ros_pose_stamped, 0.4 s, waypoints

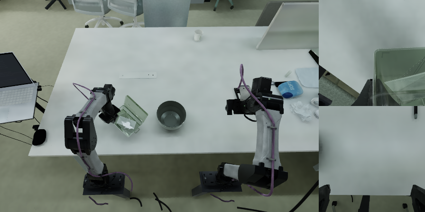R 272 -356 306, 44 1 -90, 0 -100 -1, 90. L 306 279 116, -11 -2 -99, 75 -65 -7, 2. Camera -136 24 1013, 52 -1 -86, -2 -100 0
right_pose: {position: {x: 0.2723, y: -0.3563, z: 0.3058}, orientation: {x: -0.974, y: 0.002, z: -0.225, w: 0.005}}
right_gripper: {position: 0.0896}
left_pose: {position: {x: 0.3056, y: 0.2787, z: 0.1157}, orientation: {x: -0.908, y: -0.416, z: 0.054, w: 0.016}}
left_gripper: {position: 0.0018}

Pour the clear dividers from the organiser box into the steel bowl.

left_pose: {position: {x: 0.3621, y: 0.2158, z: 0.2145}, orientation: {x: -0.965, y: -0.242, z: -0.102, w: 0.025}}
left_gripper: {position: 0.0000}
